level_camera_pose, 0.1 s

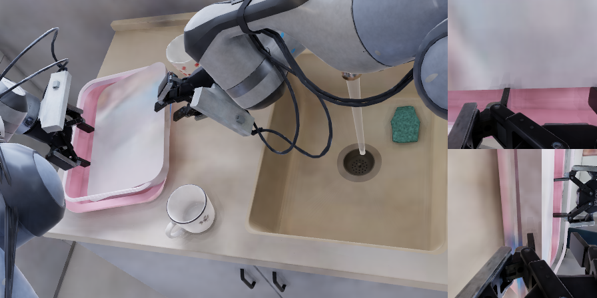R -366 755 596, -88 47 2, -47 -88 1, 46. L -593 828 590, 29 96 4, 3 3 -100, 88. Camera 856, -26 81 52, 95 31 0
R408689399412547502453412501046 L352707398529596504503503400088

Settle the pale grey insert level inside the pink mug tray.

R407689403412547500453412501046 L350708398527596501504500400088
